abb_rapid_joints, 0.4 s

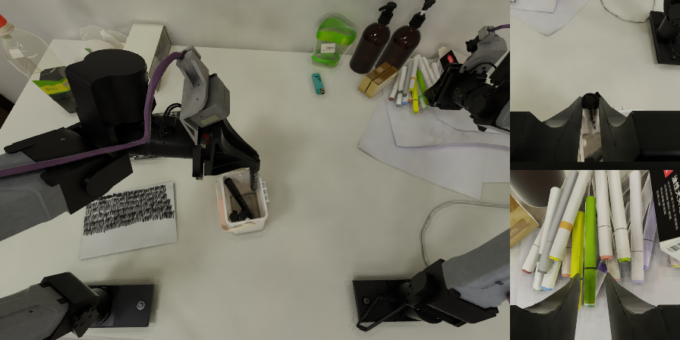R joints -25 115 64 19 -18 -11, 488 -484 61, 87 -6 -50, -6 -100 1, 25. L joints -33 77 47 8 53 13, 228 2 215, 2 -97 -22, -100 -4 8, 16. Camera 53 0 564, 39 -1 -92, -2 -100 1
T_ROB_R: MoveAbsJ [-24.8,114.9,64.0,19.3,-17.9,-11.5], vmax, fine, tool0;
T_ROB_R: g_MoveTo 24.8;
T_ROB_L: MoveAbsJ [-33.1,76.7,47.2,7.8,53.5,13.1], vmax, fine, tool0;
T_ROB_L: g_MoveTo 15.7;

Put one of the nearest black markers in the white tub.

T_ROB_R: MoveAbsJ [-24.7,114.8,61.8,19.2,-17.3,-10.9], vmax, fine, tool0;
T_ROB_R: g_MoveTo 24.6;
T_ROB_L: MoveAbsJ [-32.8,80.2,41.9,13.8,53.7,13.4], vmax, fine, tool0;
T_ROB_L: g_MoveTo 0.0;
